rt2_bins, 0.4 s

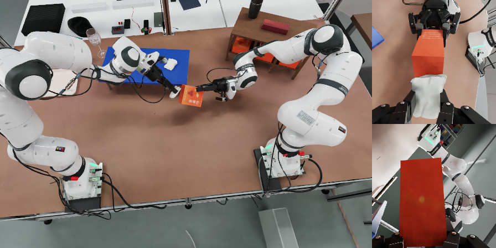R 345 -113 175, -21 95 21, -64 -30 71, 50. L 323 8 212, -37 -64 -67, -66 -34 68, 37. Camera -320 -10 1136, 43 -3 -90, -10 -99 -2

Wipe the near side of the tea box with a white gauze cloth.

0 129 128 128 128 128 128 219 139 138 136 135 125 130 255
